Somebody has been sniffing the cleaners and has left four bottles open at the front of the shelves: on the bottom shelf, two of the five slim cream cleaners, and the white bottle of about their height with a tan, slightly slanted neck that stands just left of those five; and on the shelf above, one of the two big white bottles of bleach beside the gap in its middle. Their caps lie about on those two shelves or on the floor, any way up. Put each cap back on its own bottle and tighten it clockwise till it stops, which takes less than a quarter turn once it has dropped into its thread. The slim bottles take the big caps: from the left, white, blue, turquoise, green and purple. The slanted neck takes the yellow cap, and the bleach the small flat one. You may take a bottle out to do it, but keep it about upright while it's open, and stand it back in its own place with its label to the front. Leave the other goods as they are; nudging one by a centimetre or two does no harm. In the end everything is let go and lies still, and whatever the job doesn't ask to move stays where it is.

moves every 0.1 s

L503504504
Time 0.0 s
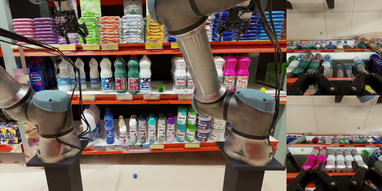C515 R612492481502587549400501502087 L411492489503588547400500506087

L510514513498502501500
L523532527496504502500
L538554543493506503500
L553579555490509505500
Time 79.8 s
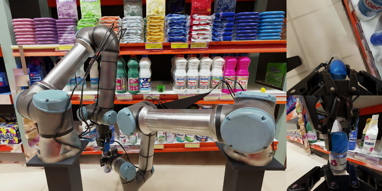C515 R438664487445526579582500557048 L439650485501600499541500591054

L500503500501533499490
L500503500501534500490
L500503499500534500490
L500502499500534500490
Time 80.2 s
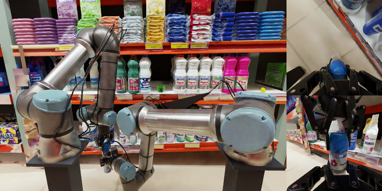C515 R438664487445527579582499557048 L439650485502600500565499576054

L500502499500534500490
L500502499500534500490
L499502499500534500490
L499502499500534500490
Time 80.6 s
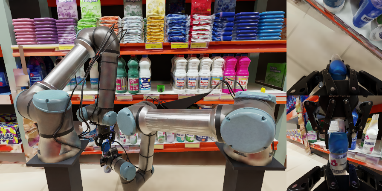C515 R438664487445527579582499557048 L439651485502600500584499555054

L499501499500534499490
L499501499500534499490
L499501499500534499490
L499502499500534499490
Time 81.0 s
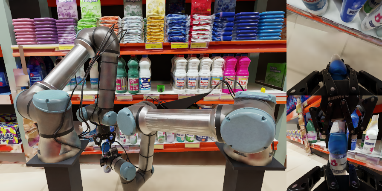C515 R438664487445526579582500557048 L439651485502600499596498529054

L499502499501534500490
L499503499501534500490
L499504499501534500490
L499504499500534500490
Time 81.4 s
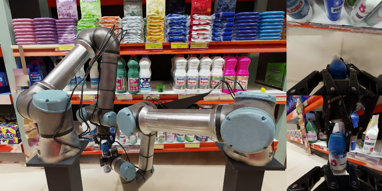C515 R438664487445526579582500557047 L439651485502600499600498501054

L499504499500534500490
L499504499500534500490
L499504499500534500490
L499504499500534500490
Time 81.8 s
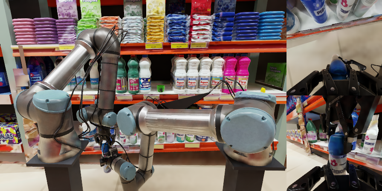C515 R438664487445526579582500557047 L440652485502600499596498473054

L499504499500534499490
L499504499500534499490
L498504499500534499490
L498503499500534500490
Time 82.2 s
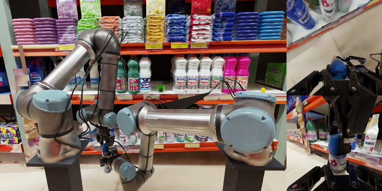C515 R438664487445527579582499557047 L440652485503600499584497447054

L498503499500534500490
L498502499500534500490
R500498500 L498502499500534500490
R501497500 L498501499500534500490
